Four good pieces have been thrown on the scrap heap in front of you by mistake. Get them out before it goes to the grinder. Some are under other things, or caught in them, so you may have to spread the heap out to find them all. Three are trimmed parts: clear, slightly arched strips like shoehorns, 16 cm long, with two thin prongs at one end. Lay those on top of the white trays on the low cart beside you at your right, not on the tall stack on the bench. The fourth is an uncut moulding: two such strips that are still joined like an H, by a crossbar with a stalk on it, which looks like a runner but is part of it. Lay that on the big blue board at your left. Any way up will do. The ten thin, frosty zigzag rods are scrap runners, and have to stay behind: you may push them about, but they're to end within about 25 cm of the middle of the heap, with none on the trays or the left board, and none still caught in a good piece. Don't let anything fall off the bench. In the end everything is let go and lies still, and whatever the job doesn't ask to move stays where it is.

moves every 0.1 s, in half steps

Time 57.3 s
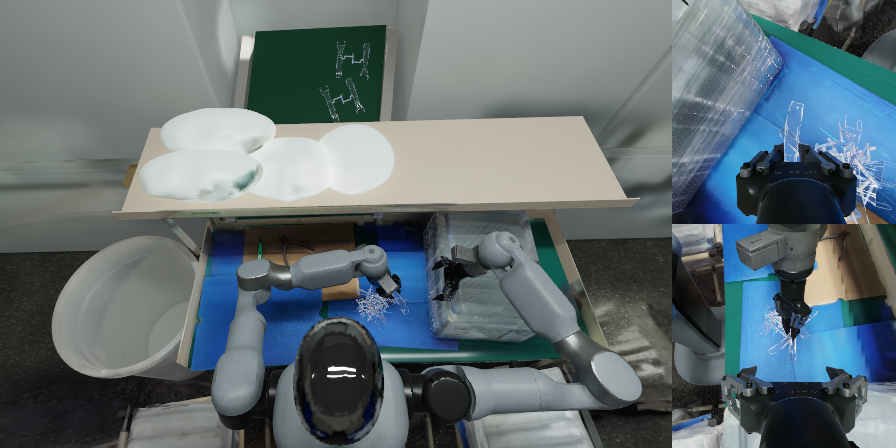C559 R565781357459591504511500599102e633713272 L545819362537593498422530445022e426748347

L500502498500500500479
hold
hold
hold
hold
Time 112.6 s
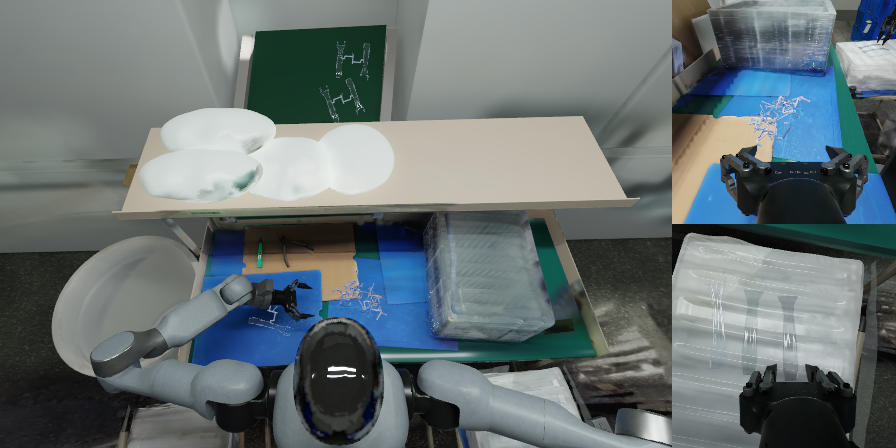C559 R664836250495598519597500524044e623684242 L469812356577563509511500401101e352731286

hold
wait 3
R500474498
R501448496
R501418494
R498406498
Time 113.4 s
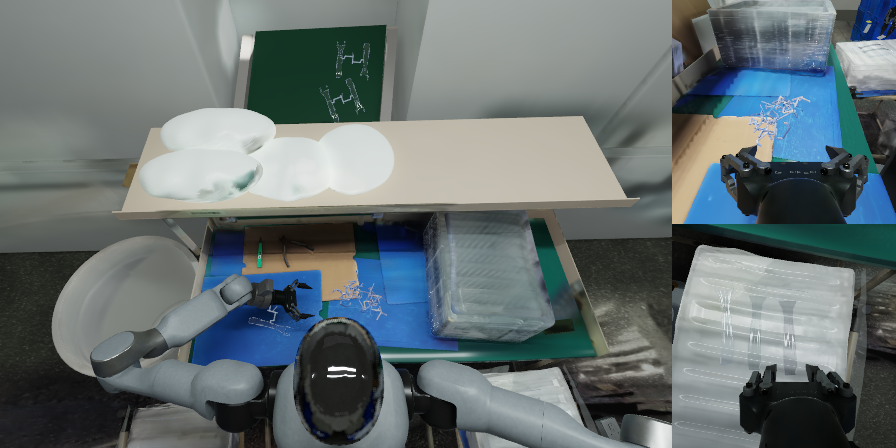C559 R664824249495598519597500524044e619677239 L469812356577563509511500401101e352731286

R500422500
R500444500e478460506
R496472501e492478511
R498490500
R496498501
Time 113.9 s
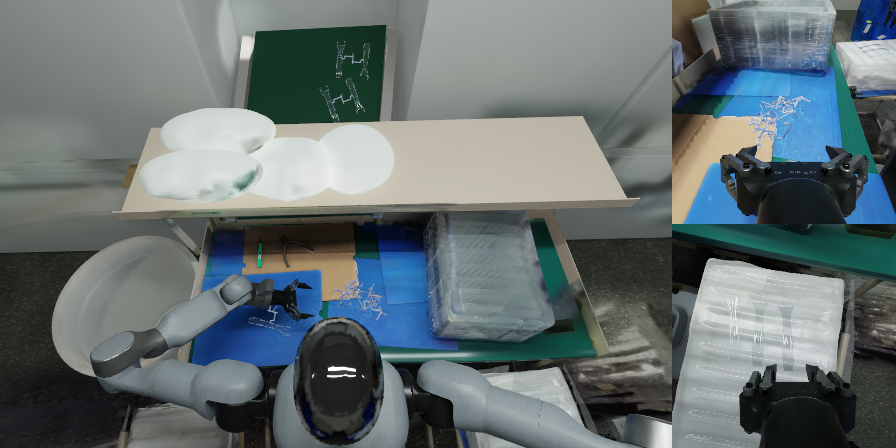C559 R664815249495598519597500524044e615670239 L469812356577563509511500401101e352731286

hold
hold
hold
hold
hold
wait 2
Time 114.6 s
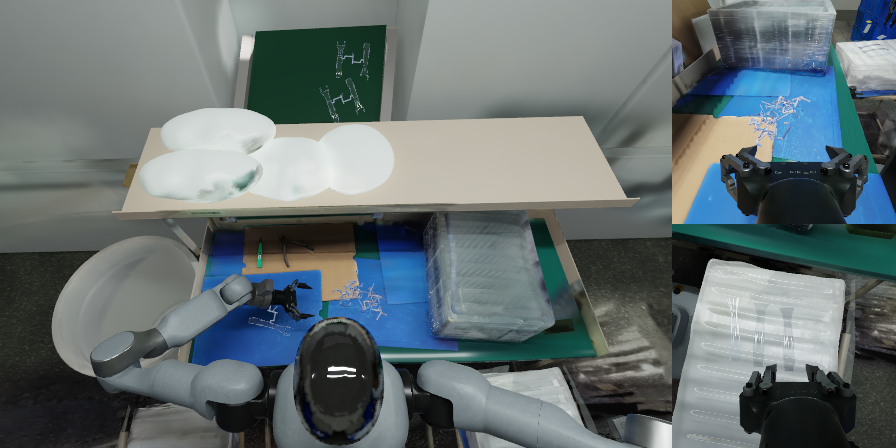C559 R664815249495598519597500524044e615670239 L469812356577563509511500401101e352731286

hold
hold
hold
hold
hold
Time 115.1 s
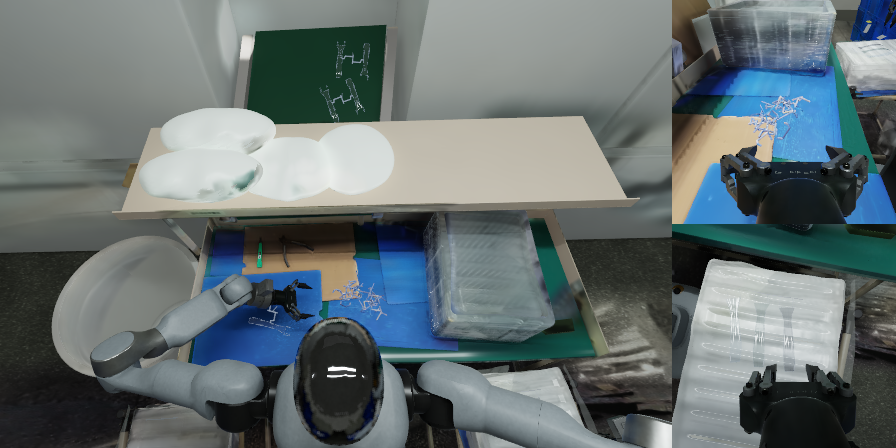C559 R664815249495598519597500524044e615670239 L469812356577563509511500401101e352731286

hold
hold
hold
hold
